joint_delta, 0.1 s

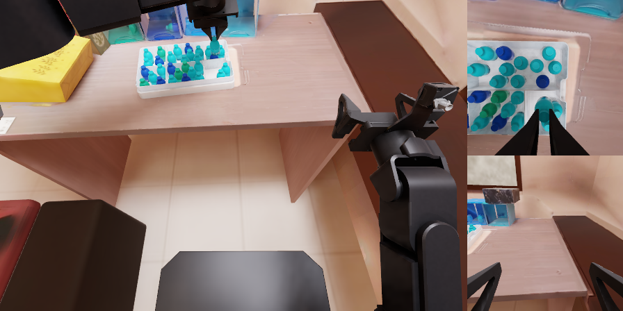R joints 10 5 -1 -130 -3 -2 32, 494 -224 123, 100 -2 -4, -2 -100 2, 99. L joints 85 -11 -92 65 97 64 -60, 729 73 109, 33 5 -94, 17 -98 1, 11. Torso joints 140. Base. Camera 221 23 400, 50 1 -87, 0 -100 -1

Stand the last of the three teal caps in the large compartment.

L504472497505500475495495 B500500500
